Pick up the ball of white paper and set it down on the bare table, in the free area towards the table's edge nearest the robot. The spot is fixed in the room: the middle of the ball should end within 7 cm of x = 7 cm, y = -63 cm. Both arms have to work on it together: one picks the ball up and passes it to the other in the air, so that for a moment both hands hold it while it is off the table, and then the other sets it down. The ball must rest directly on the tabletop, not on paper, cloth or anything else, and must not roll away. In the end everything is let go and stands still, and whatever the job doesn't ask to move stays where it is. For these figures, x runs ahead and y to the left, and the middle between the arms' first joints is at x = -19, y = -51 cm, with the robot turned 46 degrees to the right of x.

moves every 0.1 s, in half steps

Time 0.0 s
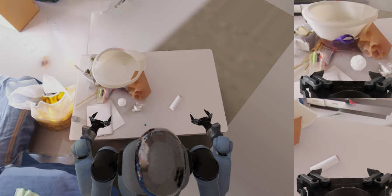C571 R591764317478558579596497529104e587726169 L430766314522557579597498475104e442729170

L515510510496504502500
L529520521495506503500
L545526534493510505500e432504527
L552532540491512505500e417506538
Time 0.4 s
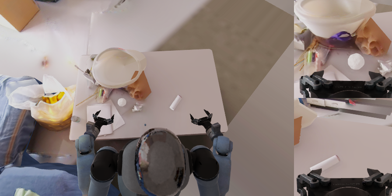C571 R591764317478558579596497529104e587726169 L436771319523562575596499471104e434731173

L542526527493510502500
L536526529495510503500
L533532532492510504500e421500546
L533526532493508502500e391474550
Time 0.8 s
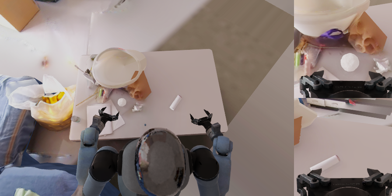C571 R591764317478558579596497529104e587726169 L443776325527566571594500465104e420732182

L520520514495506503500
L515520510496506502500
L513518516496504502500
L513518516496504502500e443480538
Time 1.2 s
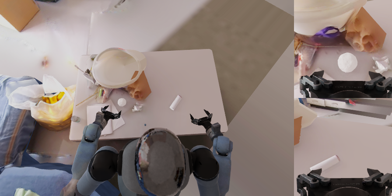C571 R591764317478558579596497529104e587726169 L446780328528568568593500462104e408728189

L511516512497504503500
L508514509499504502500
L505510509497504500500e464482528
L505508509e453474532
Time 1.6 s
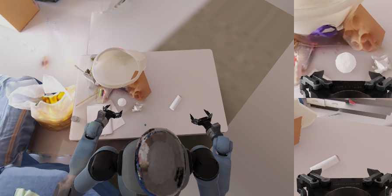C571 R591764317478558579596497529104e587726169 L448782330529569566592500460104e401726194

L505508509
L508510506499502502500
L504506508e467478527
L501504506e467474522
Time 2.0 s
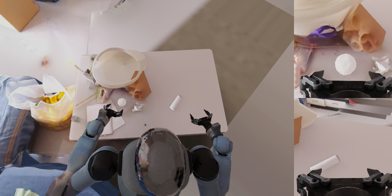C571 R591764317478558579596497529104e587726169 L449783332529570566591501459104e396723198

L500504497
L501504496
hold
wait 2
L509522518
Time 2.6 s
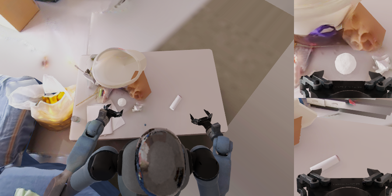C571 R591764317478558579596497529104e587726169 L449785332529570565591501459104e394722200

L516544537497502500500
L512536533e474506557
L511532534e471498557
L515538533
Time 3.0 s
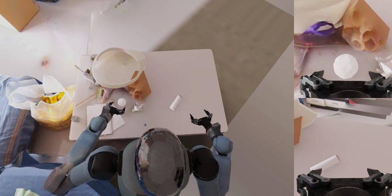C571 R591764317478558579596497529104e587726169 L452792339529571564591500458104e391724210

L515536533
L506518521e485496537
L506514518e477484538
L506518518
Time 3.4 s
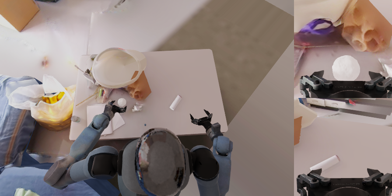C571 R591764317478558579596497529104e587726169 L454797343529571564591500458104e389725217

L507518516
L504514517
L505510512e486488530
L504508511e479480532
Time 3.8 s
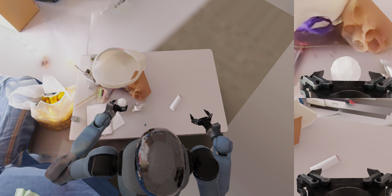C571 R591764317478558579596497529104e587726169 L455800345529571564591500459104e389726221

L502510510
L505510509
L504508511e493496521
L501504508e487486523
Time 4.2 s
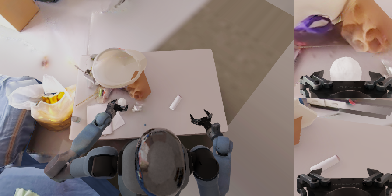C571 R591764317478558579596497529104e587726169 L456802347529571564591500458104e387725225

L499502504502500501460
L500500503500500500460
L502500501500500500460
L500498503500500500460
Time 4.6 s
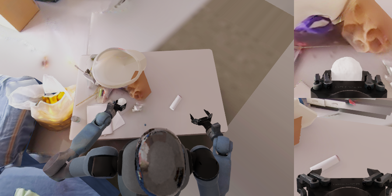C571 R591764317478558579596497529104e587726169 L456802347529571564591500459063e387724226

L500500500500500500460
L500500500500500500460
L500500500500500500460
L500500500500500500460
